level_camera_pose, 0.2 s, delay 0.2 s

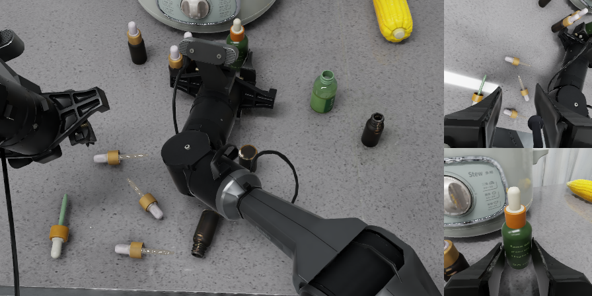R 4 663 546, 25 26 93, 97 1 -26, 31. L -179 536 334, 16 92 36, 93 -26 26, 38. Camera 690, -2 86 51, 100 2 0
R501666386525526593597501474031 L455634334516592536593474526038

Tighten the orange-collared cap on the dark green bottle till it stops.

R496661387517520596598500482042 L457640334509594533592479534038
